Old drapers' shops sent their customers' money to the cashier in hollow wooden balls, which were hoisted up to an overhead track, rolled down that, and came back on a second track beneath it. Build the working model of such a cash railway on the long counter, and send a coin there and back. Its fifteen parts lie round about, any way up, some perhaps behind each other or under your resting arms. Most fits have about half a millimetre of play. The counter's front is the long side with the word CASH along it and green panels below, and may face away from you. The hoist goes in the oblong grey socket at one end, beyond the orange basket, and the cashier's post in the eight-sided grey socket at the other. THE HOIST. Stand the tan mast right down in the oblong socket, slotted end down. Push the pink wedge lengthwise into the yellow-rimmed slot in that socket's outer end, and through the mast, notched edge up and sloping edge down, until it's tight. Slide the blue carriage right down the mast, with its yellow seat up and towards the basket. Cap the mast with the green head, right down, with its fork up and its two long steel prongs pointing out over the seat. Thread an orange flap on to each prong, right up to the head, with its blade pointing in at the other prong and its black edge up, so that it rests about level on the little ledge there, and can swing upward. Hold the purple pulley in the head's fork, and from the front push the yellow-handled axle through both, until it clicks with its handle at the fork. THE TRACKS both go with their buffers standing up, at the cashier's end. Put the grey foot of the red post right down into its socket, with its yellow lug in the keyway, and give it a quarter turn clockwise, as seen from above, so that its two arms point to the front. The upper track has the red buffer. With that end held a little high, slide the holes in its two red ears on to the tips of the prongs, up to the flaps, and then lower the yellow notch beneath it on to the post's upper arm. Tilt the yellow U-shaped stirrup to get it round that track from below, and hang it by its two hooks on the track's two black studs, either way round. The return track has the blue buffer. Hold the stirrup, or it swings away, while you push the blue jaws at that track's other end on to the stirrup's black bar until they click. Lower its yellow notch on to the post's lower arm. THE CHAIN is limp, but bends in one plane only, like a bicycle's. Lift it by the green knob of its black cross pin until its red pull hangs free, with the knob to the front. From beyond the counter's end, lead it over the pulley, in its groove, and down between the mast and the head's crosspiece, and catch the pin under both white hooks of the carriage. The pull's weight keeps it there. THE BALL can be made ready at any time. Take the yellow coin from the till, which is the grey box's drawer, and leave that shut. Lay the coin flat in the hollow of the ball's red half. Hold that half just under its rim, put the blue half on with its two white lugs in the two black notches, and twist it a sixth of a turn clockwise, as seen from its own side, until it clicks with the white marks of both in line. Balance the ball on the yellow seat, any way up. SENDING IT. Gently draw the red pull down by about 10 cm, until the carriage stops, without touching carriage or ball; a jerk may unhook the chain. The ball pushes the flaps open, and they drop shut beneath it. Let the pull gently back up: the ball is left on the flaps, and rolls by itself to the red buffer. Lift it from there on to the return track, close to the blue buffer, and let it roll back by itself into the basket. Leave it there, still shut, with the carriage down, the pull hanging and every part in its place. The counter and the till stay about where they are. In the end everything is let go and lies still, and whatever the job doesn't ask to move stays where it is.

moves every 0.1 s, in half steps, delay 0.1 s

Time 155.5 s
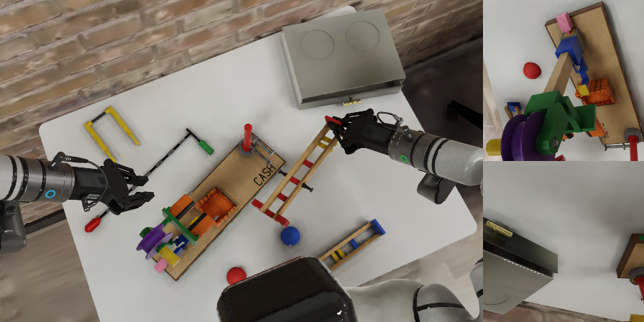C574 R540704326438560550438501421005e608668237 L462685288562577511458521588024e411633228

R406508526523512550496e429522451
R426510519516510538496e461510480
R452512517509510527496
R469512504505506515496
